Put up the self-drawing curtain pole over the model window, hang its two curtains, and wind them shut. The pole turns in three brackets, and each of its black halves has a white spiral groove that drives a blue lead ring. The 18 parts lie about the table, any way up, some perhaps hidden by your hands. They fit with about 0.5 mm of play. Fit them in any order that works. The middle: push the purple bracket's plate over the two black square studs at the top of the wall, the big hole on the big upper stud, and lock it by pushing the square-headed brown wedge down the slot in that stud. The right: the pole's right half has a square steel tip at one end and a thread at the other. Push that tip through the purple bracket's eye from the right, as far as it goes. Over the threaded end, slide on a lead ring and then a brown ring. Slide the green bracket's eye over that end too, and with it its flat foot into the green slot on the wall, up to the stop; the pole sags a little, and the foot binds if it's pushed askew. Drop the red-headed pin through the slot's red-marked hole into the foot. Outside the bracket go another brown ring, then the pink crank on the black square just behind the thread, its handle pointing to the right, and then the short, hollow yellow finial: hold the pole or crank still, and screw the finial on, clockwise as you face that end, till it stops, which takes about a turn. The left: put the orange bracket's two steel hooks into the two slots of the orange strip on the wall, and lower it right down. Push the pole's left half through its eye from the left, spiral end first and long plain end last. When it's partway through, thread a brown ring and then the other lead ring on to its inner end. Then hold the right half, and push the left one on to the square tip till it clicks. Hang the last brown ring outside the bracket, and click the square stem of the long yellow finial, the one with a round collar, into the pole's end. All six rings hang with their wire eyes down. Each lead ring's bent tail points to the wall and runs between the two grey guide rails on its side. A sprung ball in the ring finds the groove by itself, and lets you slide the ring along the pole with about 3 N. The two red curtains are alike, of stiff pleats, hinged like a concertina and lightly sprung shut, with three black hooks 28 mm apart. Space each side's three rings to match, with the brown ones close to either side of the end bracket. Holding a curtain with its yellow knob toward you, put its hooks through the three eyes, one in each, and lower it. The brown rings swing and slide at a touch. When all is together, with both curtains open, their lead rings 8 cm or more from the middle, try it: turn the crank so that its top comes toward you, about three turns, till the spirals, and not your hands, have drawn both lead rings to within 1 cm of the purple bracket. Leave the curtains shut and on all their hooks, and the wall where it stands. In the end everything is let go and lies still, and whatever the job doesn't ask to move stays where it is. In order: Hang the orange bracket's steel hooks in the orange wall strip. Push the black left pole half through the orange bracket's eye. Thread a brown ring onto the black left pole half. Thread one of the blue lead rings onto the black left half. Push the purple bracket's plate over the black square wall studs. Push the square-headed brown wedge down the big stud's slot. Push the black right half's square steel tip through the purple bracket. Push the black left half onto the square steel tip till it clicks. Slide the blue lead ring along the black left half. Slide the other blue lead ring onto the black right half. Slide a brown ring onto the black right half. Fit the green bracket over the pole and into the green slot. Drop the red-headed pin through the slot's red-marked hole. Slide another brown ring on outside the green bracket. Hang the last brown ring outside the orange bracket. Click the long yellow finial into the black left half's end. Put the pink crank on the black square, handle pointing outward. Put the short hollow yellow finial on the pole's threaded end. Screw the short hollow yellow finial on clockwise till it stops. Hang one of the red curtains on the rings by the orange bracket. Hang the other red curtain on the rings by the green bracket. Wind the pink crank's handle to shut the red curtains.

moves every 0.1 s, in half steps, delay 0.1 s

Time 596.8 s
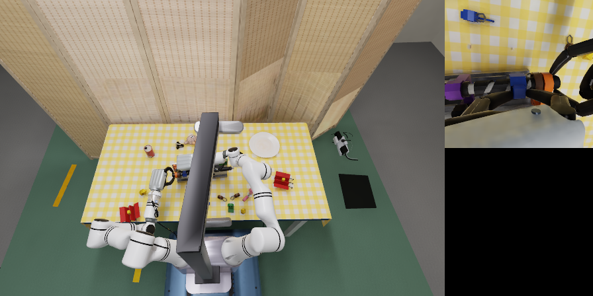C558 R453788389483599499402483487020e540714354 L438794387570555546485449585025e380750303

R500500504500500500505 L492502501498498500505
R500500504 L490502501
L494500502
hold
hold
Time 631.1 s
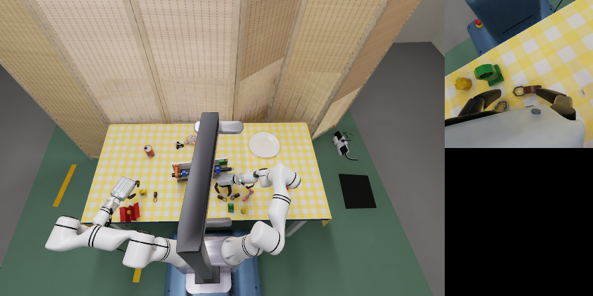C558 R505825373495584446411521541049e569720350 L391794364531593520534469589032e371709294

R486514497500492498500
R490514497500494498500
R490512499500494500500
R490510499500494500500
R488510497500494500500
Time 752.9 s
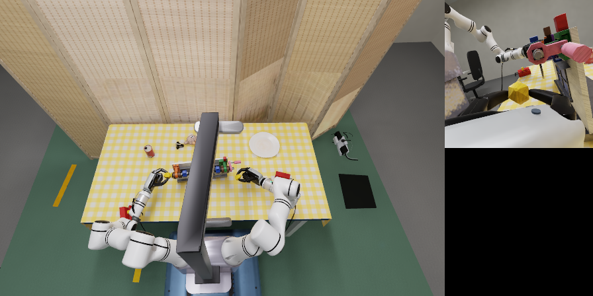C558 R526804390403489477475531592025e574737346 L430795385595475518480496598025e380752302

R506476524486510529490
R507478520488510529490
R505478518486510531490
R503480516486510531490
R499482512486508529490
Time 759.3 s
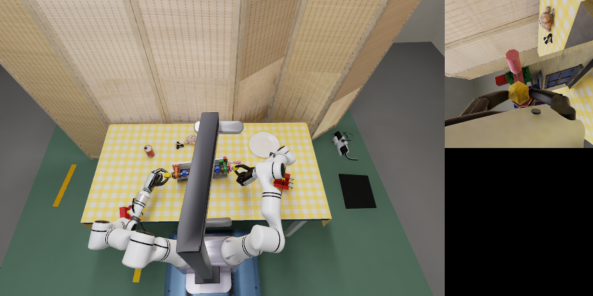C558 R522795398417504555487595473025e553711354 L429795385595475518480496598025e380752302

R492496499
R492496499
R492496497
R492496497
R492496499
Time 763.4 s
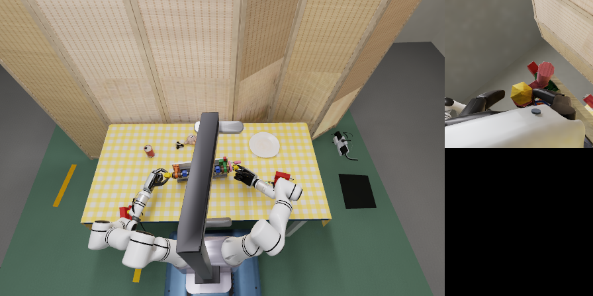C558 R521795398422440514471556577039e576740344 L430795385595475518480496598025e380752302

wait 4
R502502502497496510500
R504504502493492522500
R502506498494490524500
R502506496494490524500
R500504496497494514460
R496504496502496502460
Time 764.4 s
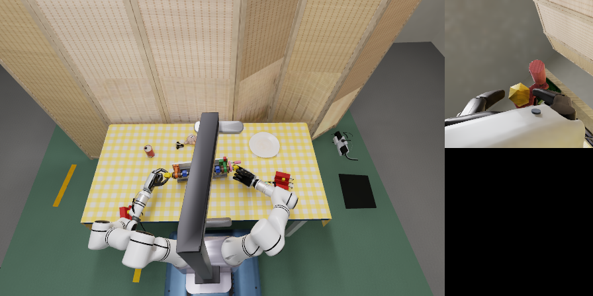C558 R522795399434427515456554571032e574752339 L430795385595475518480496598025e380752302

R498500500502498498480
R498500498500500498480
R500500498500500500480
R498498500495502488490
R496498498490506473490
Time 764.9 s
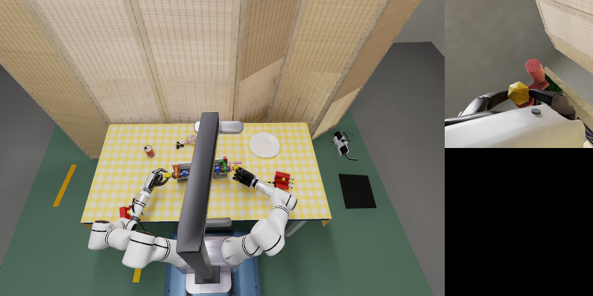C558 R521796399433428514456555572025e574751339 L430795385595475518480496598025e380752302

R496496498484506469490
R496496498482506471490
R496496498473504482490
R496498498466500492490
R494498496466498492490
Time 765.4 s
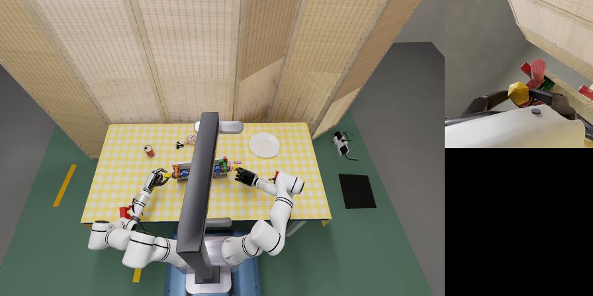C558 R521795399420447529473574561025e575727347 L429795385595475518480496598025e380752302

R494498496466498492490
R496498496466498494490
R496498496466498494490
R496498498468496492490
R494498498468496492490
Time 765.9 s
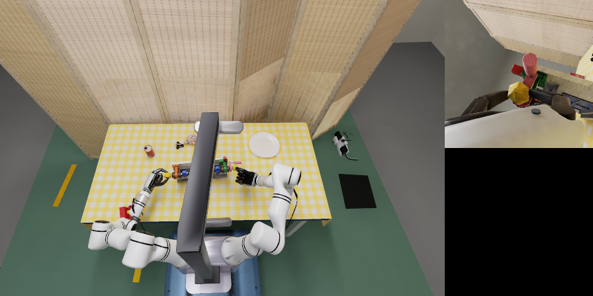C558 R521795398419463545477591533025e568713350 L429795385595475518480496598025e380752302

R494496498468496494490
R494496496468496494490
R494498496468496494490
R494498496468496494490
R494496498468496494490
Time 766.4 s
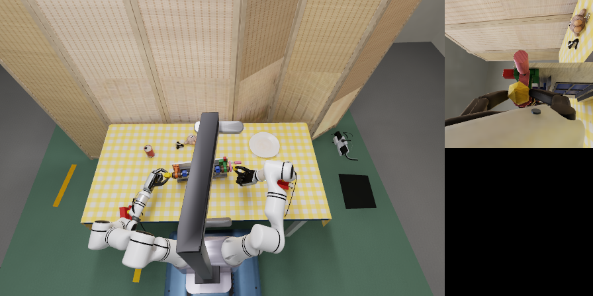C558 R521795398417483554481598502025e560707352 L429795385595475518480496598025e380752302

R494496498468496494490
R494496498468496496490
R494496498466496496490
R494498498482496499490
R494498498
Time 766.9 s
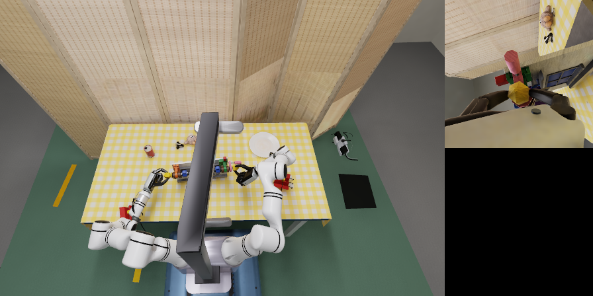C558 R521795398417504555486595473025e555711353 L429795385595475518480496598025e380752302

R496498498
R496498498
R494496498
R496498498
R496498498
R496498498
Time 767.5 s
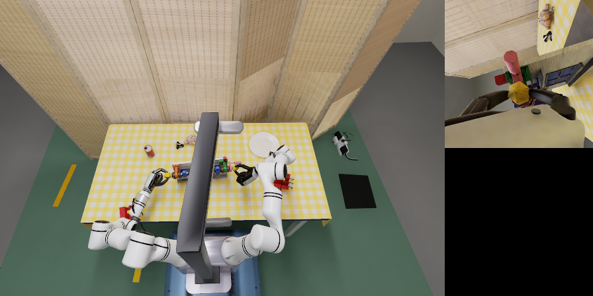C558 R521795398416504554486595473025e555712353 L429795385595475518480496598025e380752302

R496498498
R496498498
R496498498
R496498498
R496498498
R496498498500498500524
R496498498500498500524
R496498498500500502515
R504502502500502500506
R506502504
R504500504
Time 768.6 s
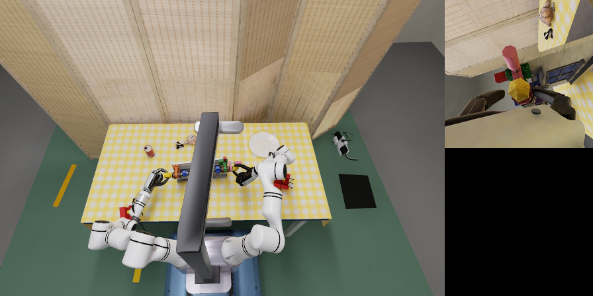C558 R520794398416503554485595472039e555711353 L430795385595475518481496598025e380752302

R504500502
R504500500516500501500
R502500500532500504500
R500500502534504504500
R500500504534504506500
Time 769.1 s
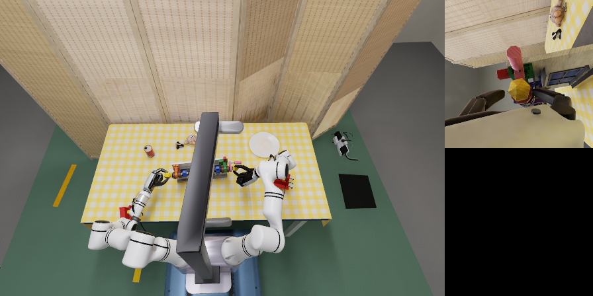C558 R520795397415493552484598487039e557708353 L430795385595475518481496598025e380752302

R500500506534504506500
R502500504532506506500
R502498504534504506500
R502500504534504506500
R502500504534506508500
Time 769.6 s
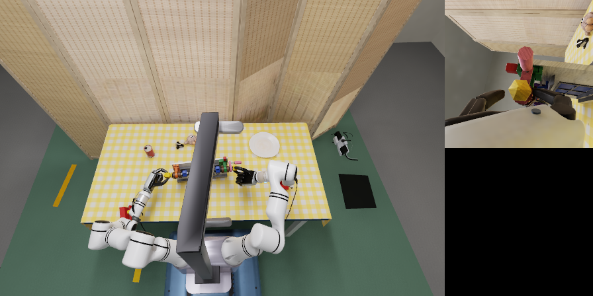C558 R520795397415473546480596520039e564708350 L430795385595475518481496598025e380752302

R500498504534504508500
R500502504532504508500
R500500502532502508500
R498498502534502508500
R498496504536502508500
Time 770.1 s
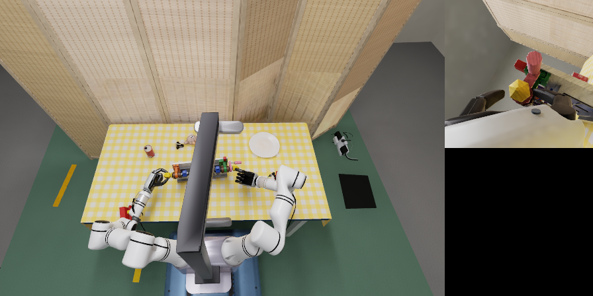C558 R521795398417456534476583550039e574718348 L430795385595475518481496598025e380752302

R498498504533502510500
R500498504533502510500
R500496502536502508500
R498496502536502508500
R498496502522500505500
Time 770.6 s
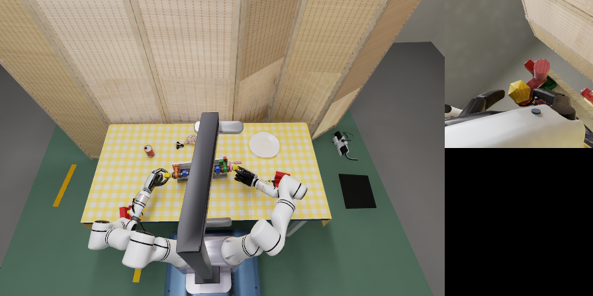C558 R521795398420442518472562574039e579734344 L430795385595475518481496598025e380752302

R498496502506500504500
R500496502
hold
hold
hold
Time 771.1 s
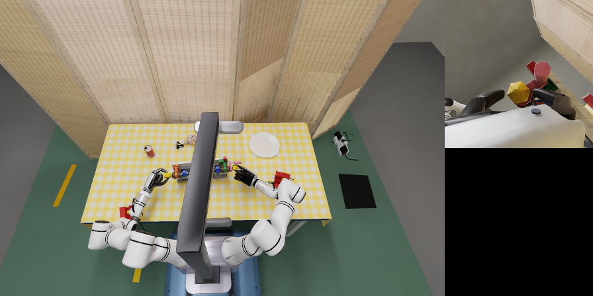C558 R520795398422440515471557577039e579739342 L430795385595475518481496598025e380752302

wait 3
R500500500488500505500
R502500500477498510500
R502502500473496508500
R502504500473496508500
R500504500486498505460
R500504498498498498460
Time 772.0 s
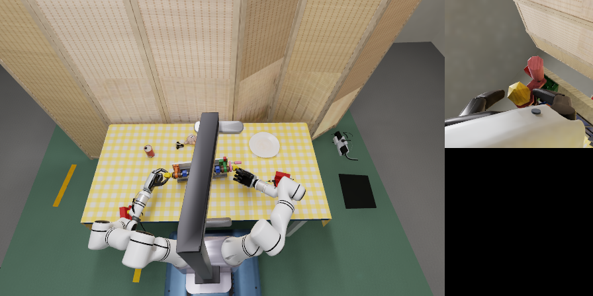C558 R521795398427436526464568564033e578736343 L430795385595475518481496598025e380752302

R502500500500500498479
R502500500500500498479
R500500500500500500479
R500500500495500492490
R498500500487500483490
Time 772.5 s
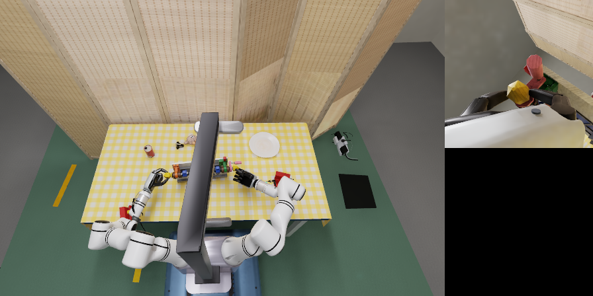C558 R521795398426438527464569563026e578734344 L430795385595475518481496598025e380752302

R500498500485500481490
R498496500485500481490
R498498500477498486490
R498498498468498492490
R498498498468498492490
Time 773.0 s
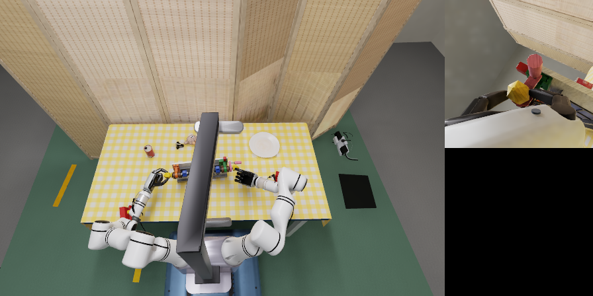C558 R520795398419454537474583549026e575719347 L430795385595475518480496598025e380752302

R498498498468498492490
R498498498468498494490
R498498498468498494490
R498498498468496492490
R498498498468496492490
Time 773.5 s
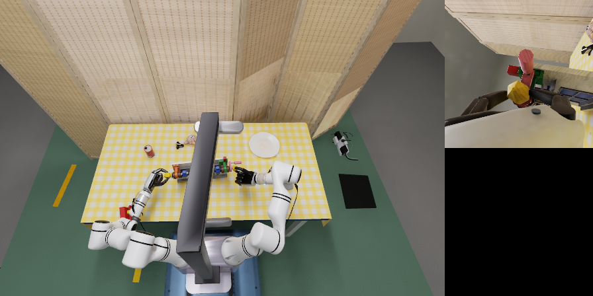C558 R520795398418471550479596520026e567708350 L430795385595475518480496598025e380752302

R498498498470496494490
R498498498470496494490
R498500498468496494490
R498500498468496494490
R498500496468496494490
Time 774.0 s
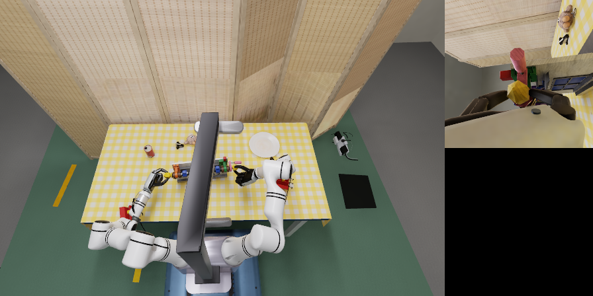C558 R520794398417492555483598489026e558706352 L430795385595475518480496598025e380752302

R498500496468496496490
R498500498482496497490
hold
hold
hold
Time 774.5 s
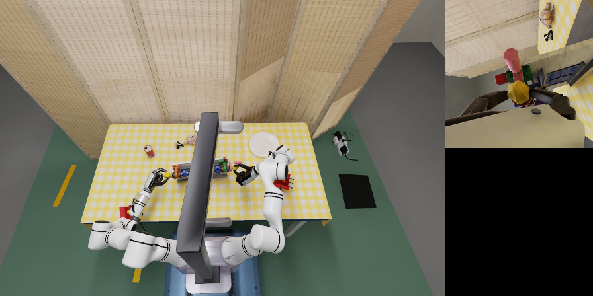C558 R520794398416503554486595473026e556711353 L430795385595475518480496598025e380752302

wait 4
R498500498500500500524
R498500498500500500524
R500500500500500502515
R502500502500500500505
hold
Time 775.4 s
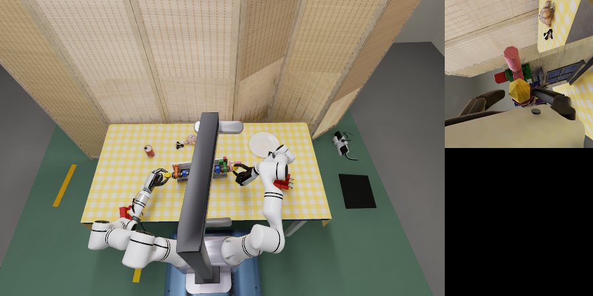C558 R520794398416503554486595472039e556711353 L430795385595475518480496598025e380752302

hold
hold
R502500502516500503500
R502500502532500504500
R502500502534504504500
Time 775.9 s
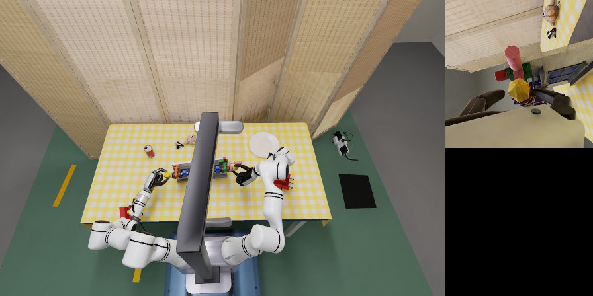C558 R520794397415498552485597480039e557709353 L430795385595475518480496598025e380752302

R500498504534504506500
R502500504534506506500
R504502504534506506500
R504500506534504506500
R504500506534504506500
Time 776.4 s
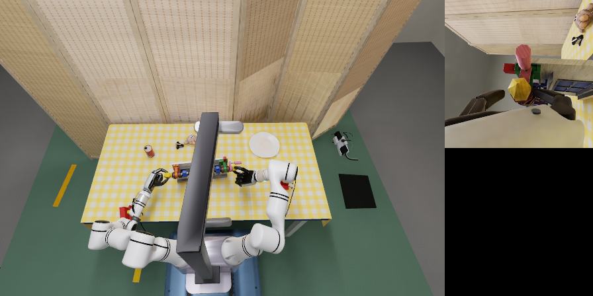C558 R520795397415477548481597513039e565707350 L430795385595475518480496598025e380752302

R502500506534504508500
R502500504534504508500
R500502502532504508500
R500500504532504508500
R500500504534504508500
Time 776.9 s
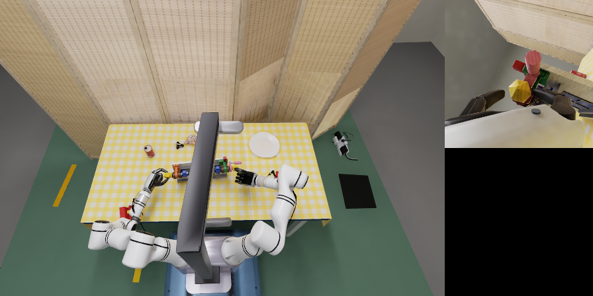C558 R520795397417458537476587544039e575716347 L430795385595475518480496598025e380752302

R500498504534504508500
R500498504534502508500
R500496504536500508500
R500496504536502508500
R500498502536502508500
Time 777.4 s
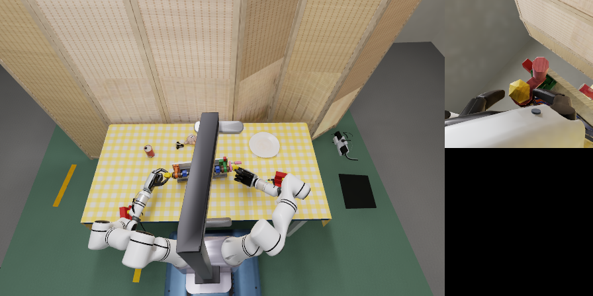C558 R520795398419445521473566569039e581731343 L430795385595475518480496598025e380752302

R500498502522500507500
R500498500506500502500
R500496500
R500496502
R500498504
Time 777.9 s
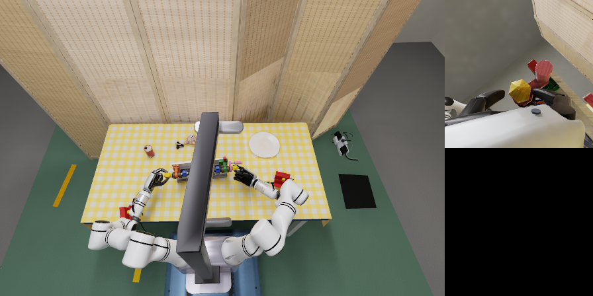C558 R520795398421440514471557577039e582739340 L430795385595475518480496598025e380752302

hold
hold
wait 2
R504500500487496507500
R506502500475494514500
R502502496487494507460
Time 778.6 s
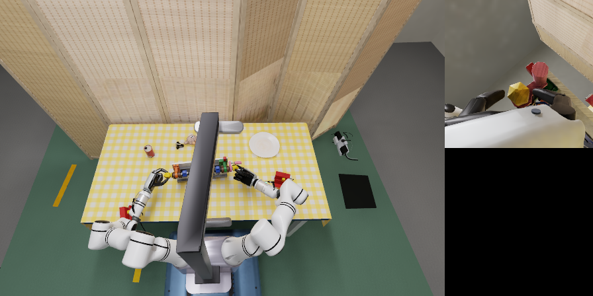C558 R520795399424438519468561572039e581739341 L430795385595475518480496598025e380752302

R498502496500496500460
R498502498500500500479
R498500498500500500479
R498500498500500500479
R496500496492500493490
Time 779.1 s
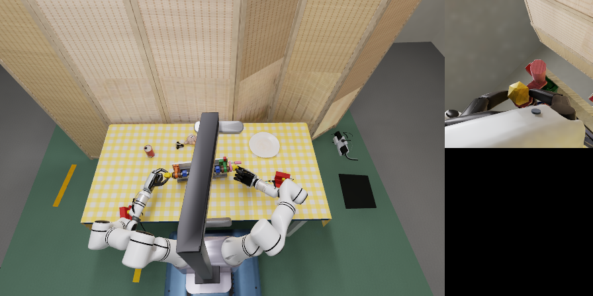C558 R521795399425437519466562570025e581738341 L430795385595475518480496598025e380752302

R496500496485500489490
R496498498483502487490
R494498496483502487490
R494498496473500490490
R494498496464498494490
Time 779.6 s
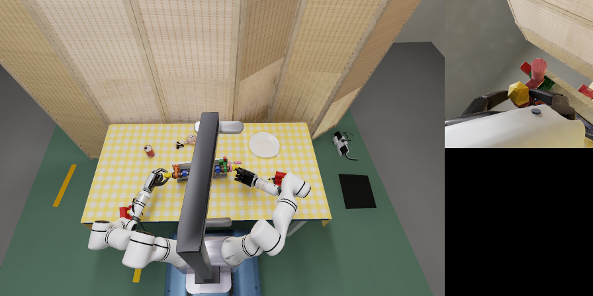C558 R521795398420448530473575561025e580726344 L430795385595475518480496598025e380752302

R494498496464496494490
R494498496464498494490
R494498496466496492490
R494498496466496492490
R494498496466496494490
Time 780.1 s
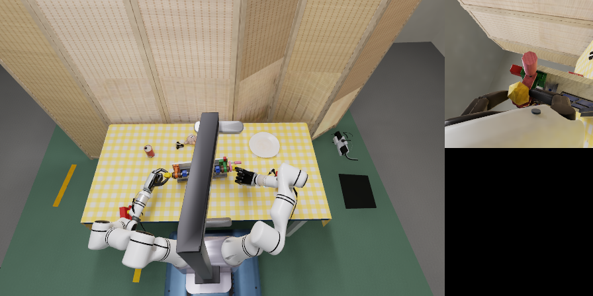C558 R521795398418465546477592531025e573711348 L430795385595475518480496598025e380752302

R494498496466496494490
R494498496466494494490
R494498496466494494490
R494498496466494494490
R494498496466496494490
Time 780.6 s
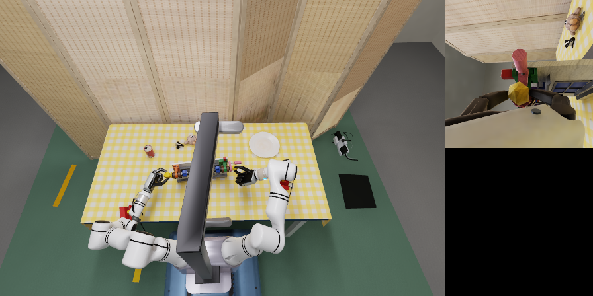C558 R520795398417486554482598498025e562706351 L430795385595475518480496598025e380752302

R494496496464496496490
R494496496464496496490
R494498496482494499490
R494498496496496502490
R494498496
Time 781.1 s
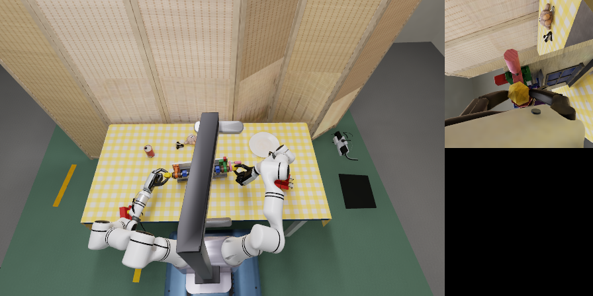C558 R520795398416504555487595473025e557710353 L430795385595475518480496598025e380752302

R494498496
R494498496
R494498498
R494498498
R494498498
R494498498
R496498498
R496498498
R496498498
R496498498
R496498498500498502524
R496498498500498500524
R496498498500500500515
R508502505502502498506
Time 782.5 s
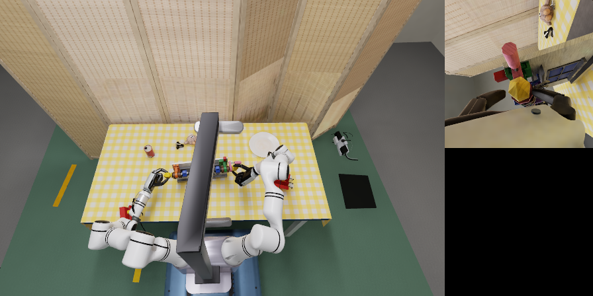C558 R519794397415503553485595471038e557711353 L430795385595475518481496598025e380752302

R510502507
R506502504
R504502502
R502500500514500501500
R500500500530500504500
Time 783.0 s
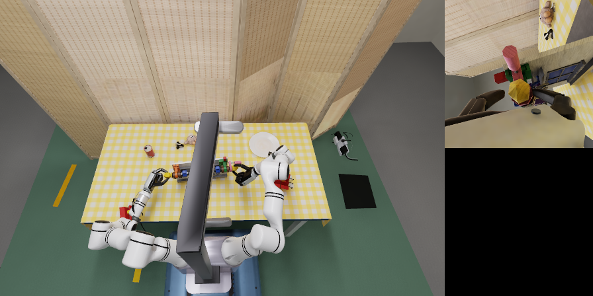C558 R519794398415501553486596475039e558710353 L430795385595475518481496598025e380752302

R500502502534504504500
R502502504534504504500
R504502504534504506500
R504502502534504506500
R502502502534504506500
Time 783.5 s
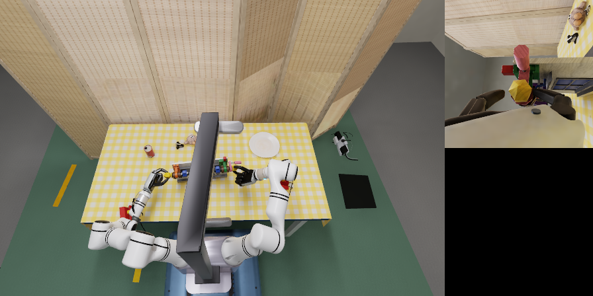C558 R519794397415481549482598507039e564706350 L430795385595475518481496598025e380752302

R502502504534506506500
R502502504532506508500
R502502502532504508500
R500502500534502508500
R500502500532504508500
